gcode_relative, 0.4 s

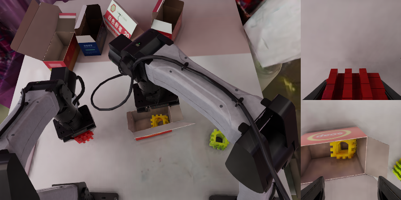R 255 11 152, 4 -10 -99, 17 -98 11, 59. L 206 250 53, -5 0 -100, 48 -87 -2, 50. Camera 2 -6 722, 42 7 -90, 3 -100 -6

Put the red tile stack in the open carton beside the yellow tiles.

T1 G91 G1 X21.1 Y-95.7 Z-2.7 A0.9 B1.5 C-7.4 S66.9
T2 G91 G1 X26.0 Y-71.7 Z81.1 A4.0 B-2.8 C-7.9 S46.4
